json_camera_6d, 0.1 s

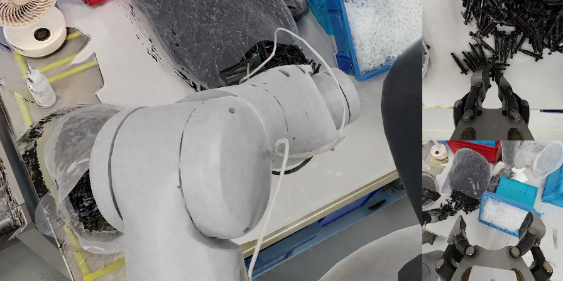R 314 -264 772, -56 -24 79, 70 -65 30, 121. L 91 -7 907, -16 13 98, 88 -42 20, 7. Camera 843, 0 -43 -90
{"right": {"position": [0.314, -0.264, 0.772], "rotation": [-0.443, -0.725, -0.527, 0.700, -0.647, 0.302], "gripper": 0.121}, "left": {"position": [0.091, -0.007, 0.907], "rotation": [-0.440, -0.896, 0.052, 0.884, -0.422, 0.200], "gripper": 0.007}}

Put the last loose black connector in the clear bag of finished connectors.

{"right": {"position": [0.314, -0.264, 0.772], "rotation": [-0.443, -0.725, -0.527, 0.700, -0.647, 0.302], "gripper": 0.121}, "left": {"position": [0.084, -0.016, 0.867], "rotation": [-0.439, -0.897, 0.050, 0.885, -0.422, 0.198], "gripper": 0.000}}
